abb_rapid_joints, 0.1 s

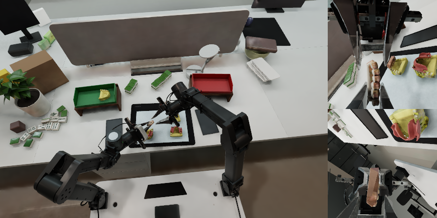R joints 27 111 91 -51 -59 68, 306 16 171, -23 85 -48, -62 -51 -60, 31. L joints -30 85 20 59 24 39, 301 57 144, 59 -80 -11, -70 -43 -57, 15. Camera -86 -1 887, 53 -3 -84, -9 -100 -2
T_ROB_R: MoveAbsJ [26.6,110.5,90.5,-50.9,-59.3,68.4], vmax, fine, tool0;
T_ROB_R: g_MoveTo 31.3;
T_ROB_L: MoveAbsJ [-29.6,85.4,19.8,59.3,23.8,39.3], vmax, fine, tool0;
T_ROB_L: g_MoveTo 14.9;

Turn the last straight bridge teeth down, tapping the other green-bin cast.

T_ROB_R: MoveAbsJ [28.2,110.8,89.2,-46.3,-58.0,72.2], vmax, fine, tool0;
T_ROB_R: g_MoveTo 31.1;
T_ROB_L: MoveAbsJ [-29.6,85.4,19.8,59.4,23.9,39.4], vmax, fine, tool0;
T_ROB_L: g_MoveTo 10.3;
